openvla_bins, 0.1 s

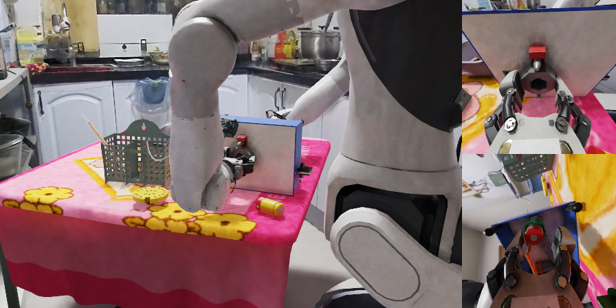R 16 -14 1184, -68 31 -66, 26 95 18, 58. L 26 11 1070, 37 -25 89, 93 9 -36, 61. Camera 395, 0 -96 -28

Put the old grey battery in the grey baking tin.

129 128 129 128 128 128 109 128 128 128 128 128 128 41
